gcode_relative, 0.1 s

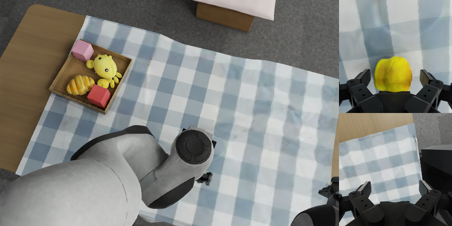R 349 -338 244, 0 0 -100, -97 24 0, 85. L 398 -50 35, -1 0 -100, -17 -99 0, 85. Camera 267 -35 903, 33 8 -94, 24 -97 0

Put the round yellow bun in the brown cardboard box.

T2 G91 G1 X0.3 Y-0.3 Z0.0 A0.0 B-0.1 C-0.1 S44.6
